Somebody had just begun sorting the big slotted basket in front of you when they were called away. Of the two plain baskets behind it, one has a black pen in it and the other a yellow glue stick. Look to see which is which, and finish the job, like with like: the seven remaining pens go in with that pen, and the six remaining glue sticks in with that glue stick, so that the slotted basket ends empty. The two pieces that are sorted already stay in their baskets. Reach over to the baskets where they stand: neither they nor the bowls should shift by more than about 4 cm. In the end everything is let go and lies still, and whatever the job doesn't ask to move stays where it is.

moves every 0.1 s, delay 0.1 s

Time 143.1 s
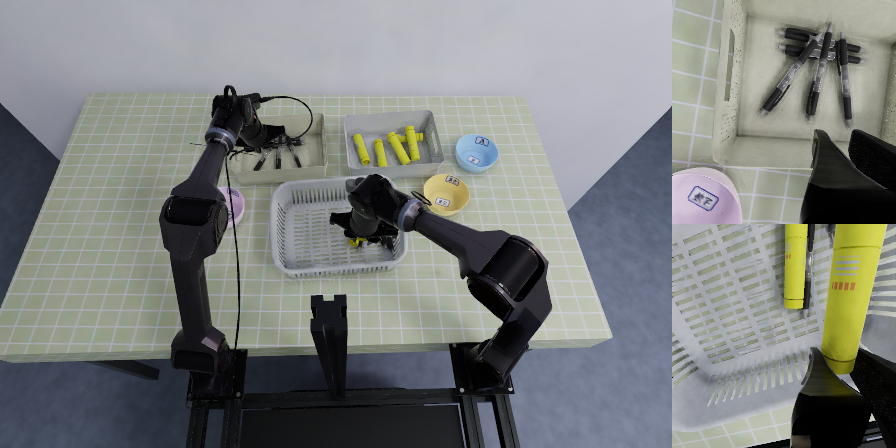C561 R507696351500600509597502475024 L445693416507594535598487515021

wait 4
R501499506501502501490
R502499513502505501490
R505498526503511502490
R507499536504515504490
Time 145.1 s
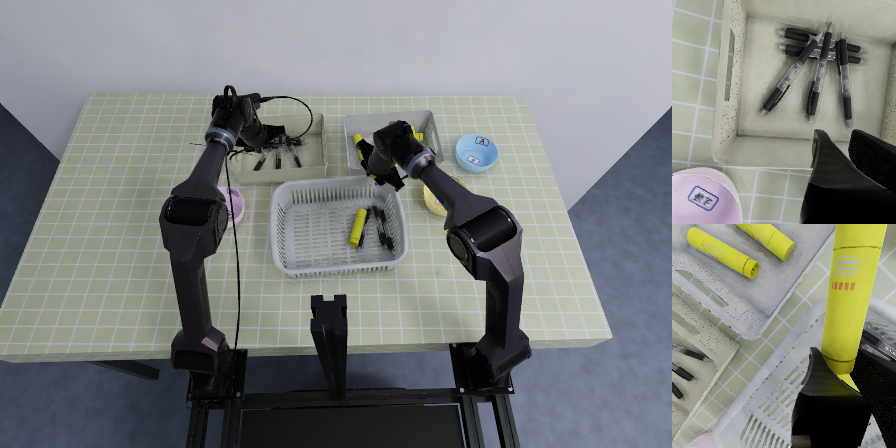C561 R516694394492596526561525425024 L445693416507594535598487515021

R511504542501519507490
R512505540500519507490
R511509539500519507490
R511511539500518507490
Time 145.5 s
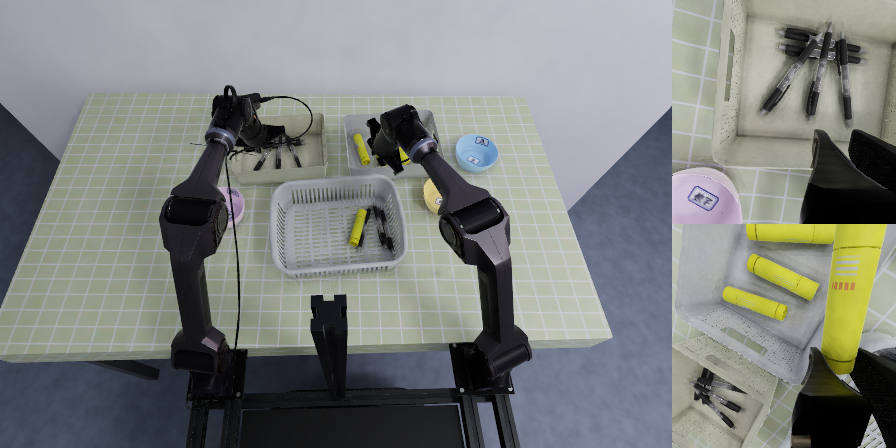C561 R520694409490594531543533416024 L445693416507594535598487515021

R511517537500518508490
R510522536500518508490
R508528529500517508490
R506531523499516508490
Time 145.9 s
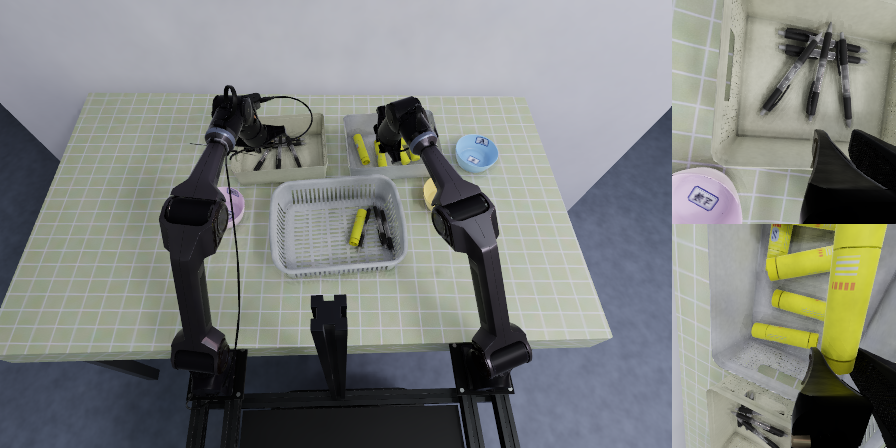C561 R523698422489593536523538410024 L445693416507594535598487515021

R503530516500512506490
R501526512501509505490
R500519508501505503490
R501516504500503501490
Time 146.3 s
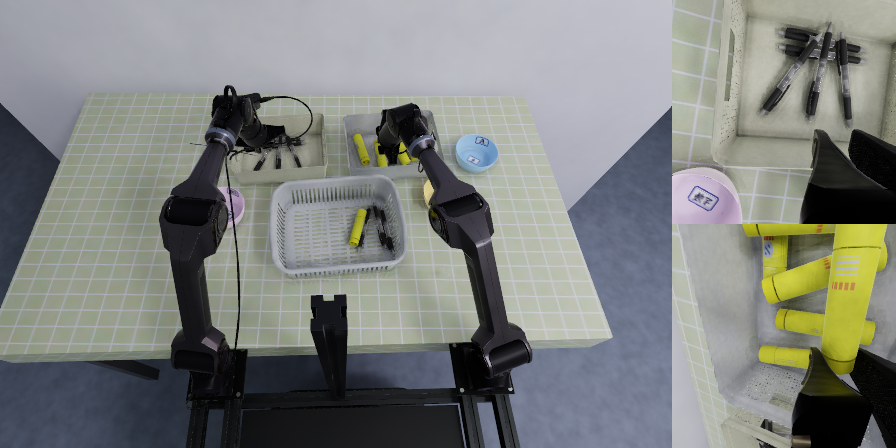C561 R524706427487592538509539408024 L445693416507594535598487515021

R502513501
R502511500
R502509500498501500514
R502508500498501500512
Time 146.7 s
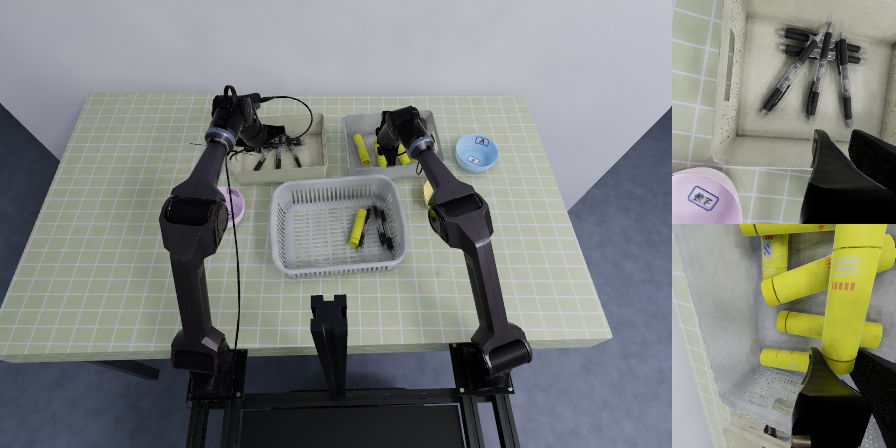C561 R523707427487591539507540409026 L445693416507594535598487515021

R503508500498501500508
R503507500
R502506500
R501504499
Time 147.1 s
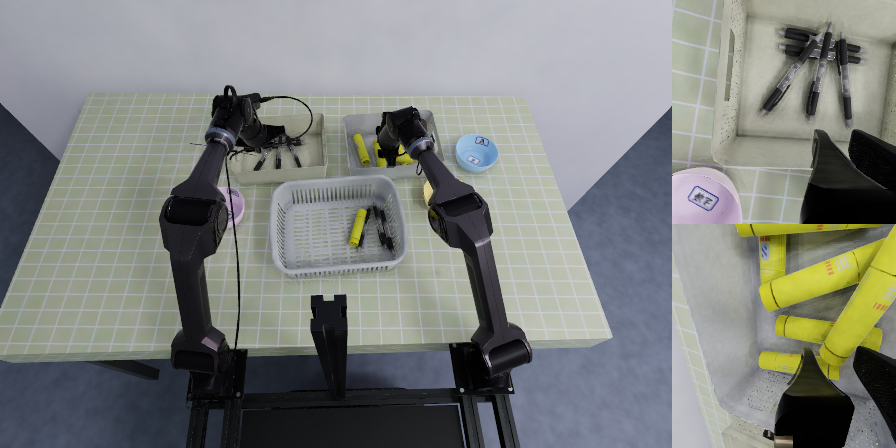C561 R524709428487591538507539408035 L445693416507594535598487515021

R501503499
hold
R500494498
R500487498501500500500
